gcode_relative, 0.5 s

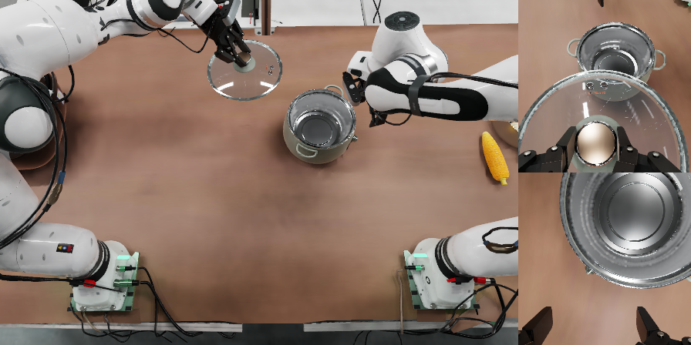R 430 -307 208, -3 -8 -100, 97 25 -5, 90. L 562 76 322, -14 -56 -82, -97 25 0, 46. Camera -96 20 1060, 36 2 -93, 0 -100 -2

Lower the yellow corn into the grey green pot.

T1 G91 G1 X-0.7 Y-67.3 Z-7.2 A-3.2 B1.0 C-13.6 S89.6
T2 G91 G1 X0.0 Y0.0 Z0.0 A0.0 B0.0 C0.0 S6.2
